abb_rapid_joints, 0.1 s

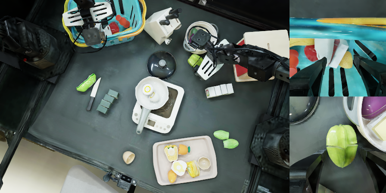R joints -29 13 30 6 29 -14, 182 -102 24, 10 29 -95, 94 -33 0, 60. L joints 40 -17 50 0 58 91, 144 306 74, -1 1 -100, -63 78 2, 48. Camera -108 14 706, 14 5 -99, 37 -93 1
T_ROB_R: MoveAbsJ [-29.2,12.6,29.6,6.4,29.3,-13.7], vmax, fine, tool0;
T_ROB_R: g_MoveTo 59.8;
T_ROB_L: MoveAbsJ [40.1,-17.0,49.8,-0.1,57.9,90.8], vmax, fine, tool0;
T_ROB_L: g_MoveTo 48.4;

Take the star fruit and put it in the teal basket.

T_ROB_R: MoveAbsJ [-29.1,12.6,29.6,6.4,29.2,-13.7], vmax, fine, tool0;
T_ROB_R: g_MoveTo 18.8;
T_ROB_L: MoveAbsJ [40.2,-21.5,44.0,-0.1,67.1,90.8], vmax, fine, tool0;
T_ROB_L: g_MoveTo 48.0;
